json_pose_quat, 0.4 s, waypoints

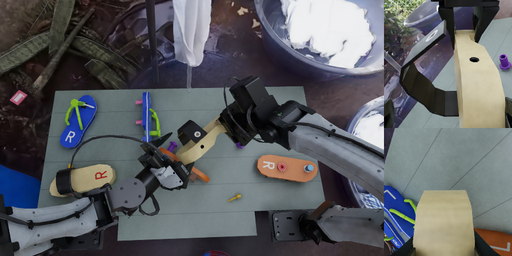R 276 -108 232, 27 36 -89, -70 -56 -44, 34. L 197 18 264, 70 -67 -23, -69 -56 -46, 95. Camera 55 3 883, 31 -3 -95, -3 -100 2
{"right": {"position": [0.276, -0.108, 0.232], "rotation": [0.228, -0.883, 0.408, -0.050], "gripper": 0.034}, "left": {"position": [0.197, 0.018, 0.264], "rotation": [0.085, 0.637, -0.460, 0.613], "gripper": 0.095}}

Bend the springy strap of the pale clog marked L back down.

{"right": {"position": [0.277, -0.109, 0.233], "rotation": [0.227, -0.883, 0.408, -0.052], "gripper": 0.000}, "left": {"position": [0.215, 0.002, 0.255], "rotation": [0.093, 0.638, -0.456, 0.613], "gripper": 0.096}}
